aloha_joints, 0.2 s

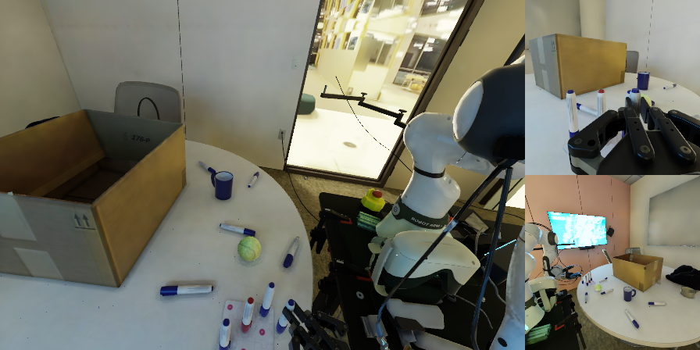R joints 61 54 13 -109 -72 72 -15, 356 313 124, 72 -69 4, -69 -72 0, 17. Camera 445 532 553, 4 -85 -53, -98 -13 14
[1.069, 0.938, 0.227, -1.894, -1.259, 1.254, -0.258, 0.19]

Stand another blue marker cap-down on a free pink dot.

[1.056, 0.965, 0.203, -1.864, -1.295, 1.289, -0.279, 0.00]
